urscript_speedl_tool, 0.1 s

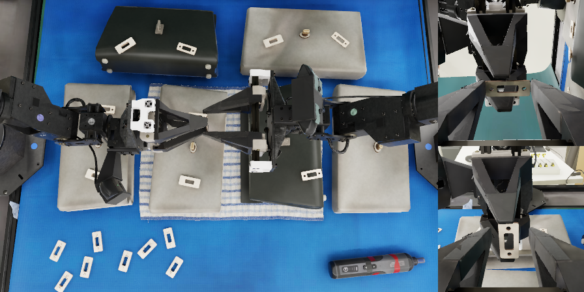R -18 569 160, -100 2 1, 1 0 100, 30. L -34 577 153, 100 2 -1, -2 100 1, 36. Camera 778, -1 98 21, 100 1 0

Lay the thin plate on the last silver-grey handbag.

speedl(in_tool([-0.002, 0.007, -0.001, 0.00, 0.00, 0.00]), a=5) # right
rq_move(122) # right
speedl(in_tool([0.000, 0.000, 0.000, 0.00, 0.00, 0.00]), a=5) # left
rq_move(145) # left
